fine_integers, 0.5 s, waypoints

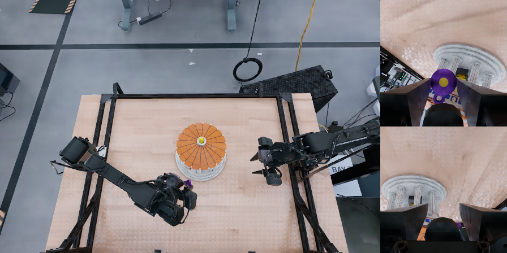R -41 -228 149, -8 62 -78, -100 -6 6, 47. L -113 37 124, 45 -58 -68, 47 80 -38, 37. Camera -265 1 1040, 41 3 -91, 1 -100 -2
-4059,-22849,14882,-18932,18162,7262,4731,-11345,3697,12353,4552,23930,-7040,3715

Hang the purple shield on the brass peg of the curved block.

-3531,-23649,14967,-19077,18612,7145,4778,-9989,4050,12262,3559,23234,-5662,0
